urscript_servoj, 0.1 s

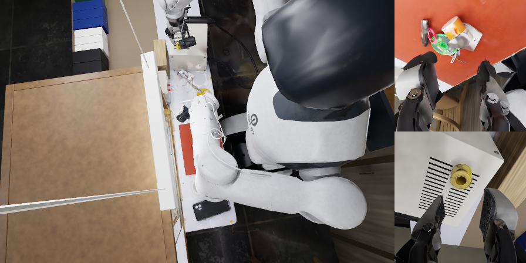R joints 80 -43 -116 -101 -75 -40 -20, 300 -524 219, 0 0 -100, 97 22 0, 42. L joints 171 109 -145 -80 -30 40 -56, 256 -76 92, 3 18 -98, -78 -62 -14, 41. Camera 318 149 1094, -4 -24 -97, -99 16 0
servoj([1.3913, -0.7510, -2.0268, -1.7614, -1.3168, -0.6996, -0.3447]) # right
rq_move(165) # right
servoj([2.9880, 1.9087, -2.5392, -1.3992, -0.5228, 0.7046, -0.9748]) # left
rq_move(167) # left

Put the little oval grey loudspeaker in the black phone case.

servoj([2.9917, 1.8998, -2.5453, -1.3918, -0.6251, 0.8166, -0.9053]) # left
rq_move(168) # left
